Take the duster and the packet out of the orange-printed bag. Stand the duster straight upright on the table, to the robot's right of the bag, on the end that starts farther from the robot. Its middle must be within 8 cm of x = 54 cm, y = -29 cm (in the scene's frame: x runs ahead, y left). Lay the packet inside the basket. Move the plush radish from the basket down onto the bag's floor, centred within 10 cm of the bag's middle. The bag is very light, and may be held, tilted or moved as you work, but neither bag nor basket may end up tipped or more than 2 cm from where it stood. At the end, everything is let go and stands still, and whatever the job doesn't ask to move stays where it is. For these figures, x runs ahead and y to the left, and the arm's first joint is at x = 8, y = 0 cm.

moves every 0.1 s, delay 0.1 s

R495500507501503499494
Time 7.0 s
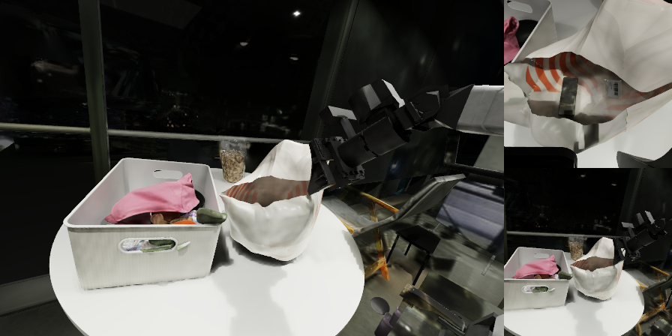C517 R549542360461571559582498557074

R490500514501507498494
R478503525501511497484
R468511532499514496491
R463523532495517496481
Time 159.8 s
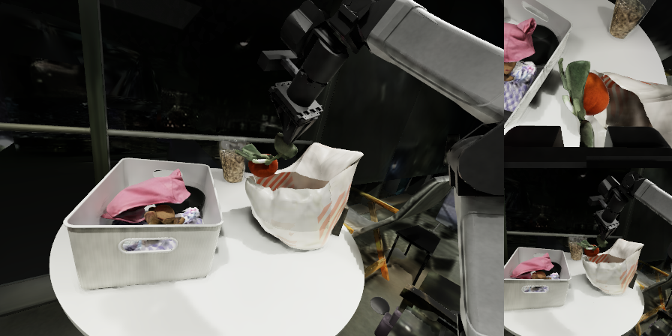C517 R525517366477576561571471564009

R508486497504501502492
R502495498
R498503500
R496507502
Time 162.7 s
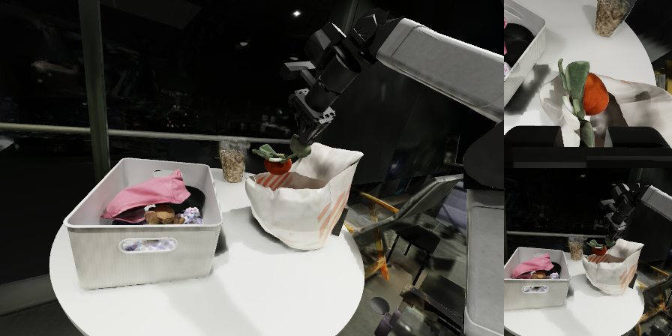C517 R538519380476576560572472563009

R515503499493496501492
R512502496495497500492
R509501495496497499492
R506500494497497499492
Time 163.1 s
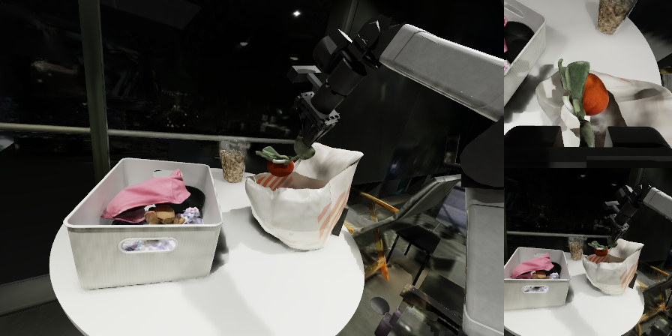C517 R541520381474578557572476565009

R506500494497498499492
R507500494497499499492
R507499494497499499492
R507499495
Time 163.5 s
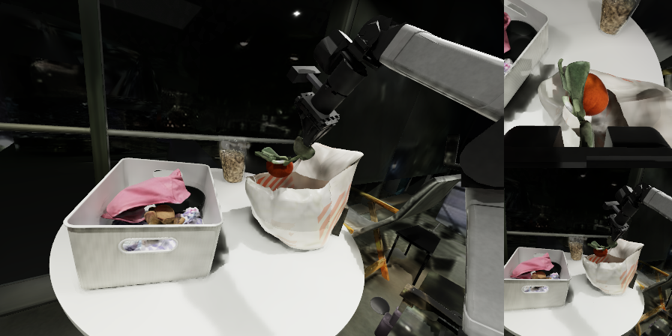C517 R541520381473578556571477567009

R505498497
R502498499
hold
hold
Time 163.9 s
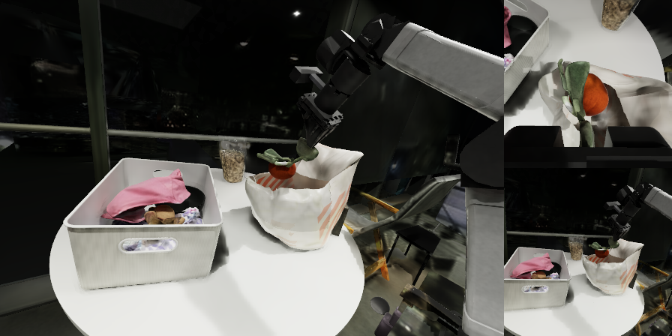C517 R543520380473580554570478568009

hold
R500502501
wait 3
R502505502498499500492
R505510503496498500492
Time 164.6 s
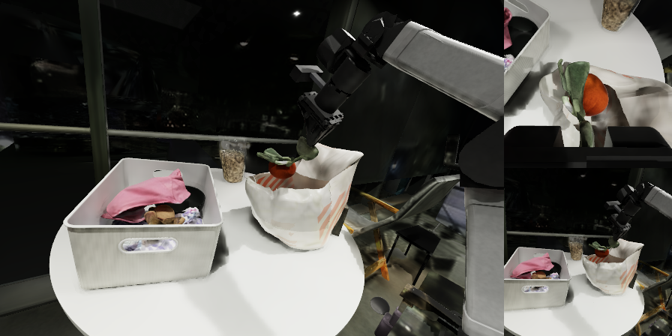C517 R543519380473580554570478568009

R508515505494499500492
R509519505493499499492
R509523505492499498492
R509524504492498496492
